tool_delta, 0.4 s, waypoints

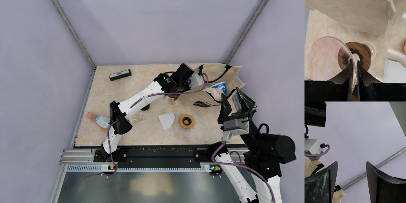R 270 405 259, -48 -39 79, 55 -83 -7, 50. L 150 621 446, 52 69 50, 30 40 -87, 6. Camera 854, -3 87 50, 100 3 0

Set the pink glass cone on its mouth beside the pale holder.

R460493489502477486499 L535474433502521483494
